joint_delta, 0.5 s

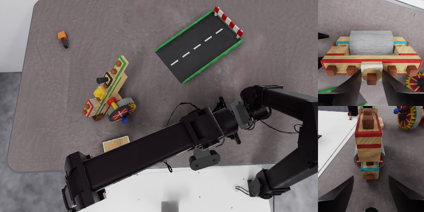R joints 0 107 48 -58 -62 -119, 210 -152 48, -21 88 -42, 97 23 -2, 56. L joints -69 117 109 -81 -13 97, 184 -50 133, 20 5 -98, -25 97 0, 30. Camera 76 32 765, 30 -1 -95, -5 -100 0

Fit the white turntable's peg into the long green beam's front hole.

R500500500500500500501 L502495482517503501470
